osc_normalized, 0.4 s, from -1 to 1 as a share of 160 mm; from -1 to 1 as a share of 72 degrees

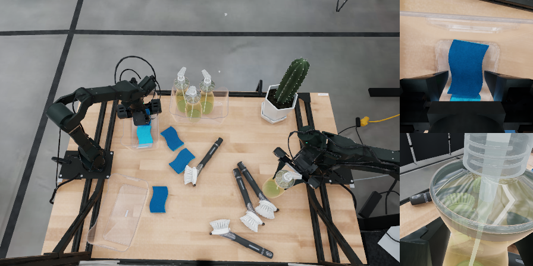R -90 -265 161, -66 66 -34, 70 71 2, 49. L 240 292 33, 14 1 -99, 19 -98 2, 63. Camera -291 27 1039, 40 0 -92, 2 -100 1

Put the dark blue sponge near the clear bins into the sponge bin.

[0.374, 0.251, 0.312, -0.002, -0.001, -0.232, 0.82, 0.002, -0.009, 0.214, -0.001, -0.008, 0.000, -0.66]
